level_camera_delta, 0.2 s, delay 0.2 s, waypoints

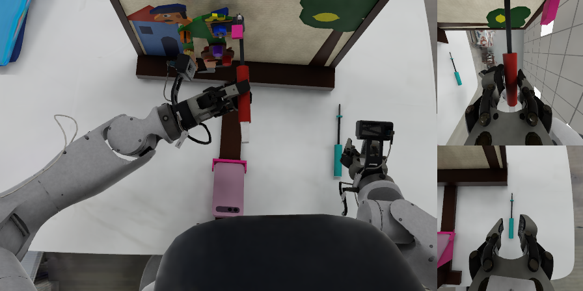R 323 920 163, 2 68 74, 100 2 -5, 32. L 51 764 245, 91 -14 39, -14 -99 -3, 26. Camera 1072, 0 99 17, 100 0 0

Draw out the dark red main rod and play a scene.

R499500500500500500501 L500500500500500500474
